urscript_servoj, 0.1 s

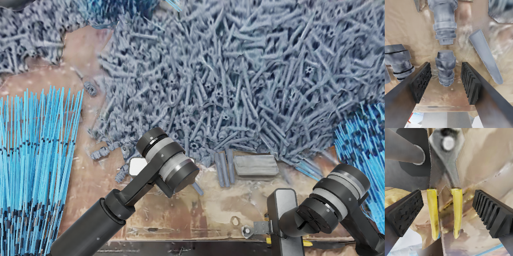R joints -65 79 53 -99 25 112 -47, 402 -182 25, 0 0 -100, 100 -1 0, 66. L joints -116 -112 133 -69 -3 102 -48, 522 77 26, 0 -1 -100, -1 -100 1, 42. Camera 348 5 746, 42 1 -91, 0 -100 -1
servoj([-1.1369, 1.3807, 0.9166, -1.7286, 0.4369, 1.9469, -0.8283]) # right
rq_move(44) # right
servoj([-2.0209, -1.9550, 2.3222, -1.2108, -0.0594, 1.7852, -0.8291]) # left
rq_move(120) # left

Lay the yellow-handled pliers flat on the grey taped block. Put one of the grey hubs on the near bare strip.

servoj([-1.1468, 1.3786, 0.9123, -1.7207, 0.4310, 1.9299, -0.8308]) # right
rq_move(172) # right
servoj([-2.0255, -1.9310, 2.3525, -1.1961, -0.0884, 1.7639, -0.8499]) # left
rq_move(255) # left
